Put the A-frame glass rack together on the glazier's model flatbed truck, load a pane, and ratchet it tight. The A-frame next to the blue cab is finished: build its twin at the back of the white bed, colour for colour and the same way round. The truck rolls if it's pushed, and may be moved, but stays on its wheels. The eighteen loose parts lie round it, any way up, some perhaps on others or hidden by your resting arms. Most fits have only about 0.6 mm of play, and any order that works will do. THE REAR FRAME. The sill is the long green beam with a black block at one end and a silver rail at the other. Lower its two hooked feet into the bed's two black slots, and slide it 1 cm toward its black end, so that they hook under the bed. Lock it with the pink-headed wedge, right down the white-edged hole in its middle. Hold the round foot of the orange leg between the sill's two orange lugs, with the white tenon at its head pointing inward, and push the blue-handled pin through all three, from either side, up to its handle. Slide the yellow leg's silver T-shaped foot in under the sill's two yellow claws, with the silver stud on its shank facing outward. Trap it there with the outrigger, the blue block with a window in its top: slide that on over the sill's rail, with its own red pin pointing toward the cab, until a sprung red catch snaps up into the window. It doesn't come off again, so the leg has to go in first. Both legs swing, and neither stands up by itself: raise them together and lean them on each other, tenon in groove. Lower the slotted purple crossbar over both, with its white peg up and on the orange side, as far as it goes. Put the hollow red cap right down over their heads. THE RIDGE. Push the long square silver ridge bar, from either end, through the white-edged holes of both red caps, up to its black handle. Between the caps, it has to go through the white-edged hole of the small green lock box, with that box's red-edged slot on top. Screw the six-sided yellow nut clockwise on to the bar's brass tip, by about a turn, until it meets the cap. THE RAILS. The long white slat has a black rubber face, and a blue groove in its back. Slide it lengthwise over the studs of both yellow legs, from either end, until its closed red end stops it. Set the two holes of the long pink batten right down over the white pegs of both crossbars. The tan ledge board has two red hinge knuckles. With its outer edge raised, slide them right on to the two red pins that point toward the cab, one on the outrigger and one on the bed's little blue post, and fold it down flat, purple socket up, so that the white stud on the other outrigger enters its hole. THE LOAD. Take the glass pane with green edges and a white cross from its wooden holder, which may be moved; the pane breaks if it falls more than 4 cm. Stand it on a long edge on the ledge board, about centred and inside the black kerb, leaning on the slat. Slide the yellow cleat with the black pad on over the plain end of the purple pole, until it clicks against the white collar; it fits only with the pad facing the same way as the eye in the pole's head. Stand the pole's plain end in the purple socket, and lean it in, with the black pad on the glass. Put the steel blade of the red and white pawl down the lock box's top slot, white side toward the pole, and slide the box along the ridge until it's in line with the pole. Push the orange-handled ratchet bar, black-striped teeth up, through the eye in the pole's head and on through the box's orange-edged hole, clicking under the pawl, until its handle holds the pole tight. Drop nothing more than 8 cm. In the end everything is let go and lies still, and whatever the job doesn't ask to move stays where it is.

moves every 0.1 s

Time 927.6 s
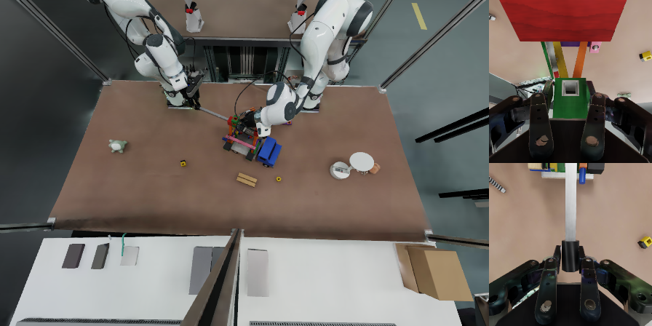C572 R428698402521597487458497409024e338604499 L489697373440574530456501410040e598604443

R504502500 L497500503
R504502500 L497500503
R502503501 L498500501
R501503502501501499490 L499500500
R499503503
R497503504502501499490
R495503504502501498490
R493504505503501498490
R491504505503501498490
R490504506502501498490
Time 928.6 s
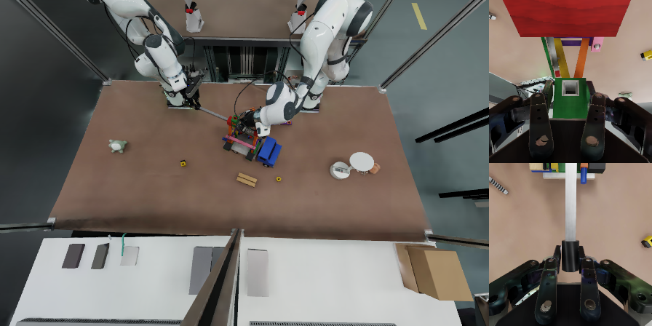C572 R428698402522597489457499410024e338604499 L489697374440574530456501410040e598604443

R490504506 L501500498
R490504506 L501500497
R490504506 L501500497
R490504506 L501500497
R491503506 L501500497
R492502506 L501500497
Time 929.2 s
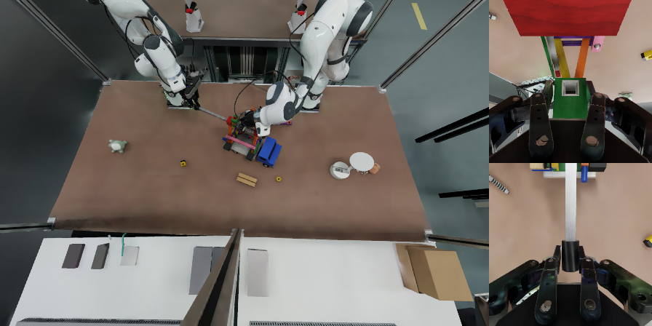C572 R427698403523597490457501410024e337604499 L489697374440574530456501410040e597604443

R494501506 L501500497
R495501504
R497500502
hold
hold
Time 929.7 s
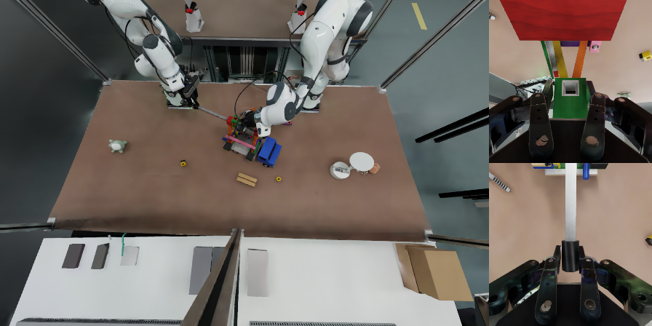C572 R426699404524597490457501410024e335606501 L489697373440574529457501410040e598604443

R500499498
R500499498
R500499498
R500499498
R500499498
R500499498
R500499498
R500499498
R500499498
R500499498
R500500498
R500500498
R500501498
R500501498
R500501498
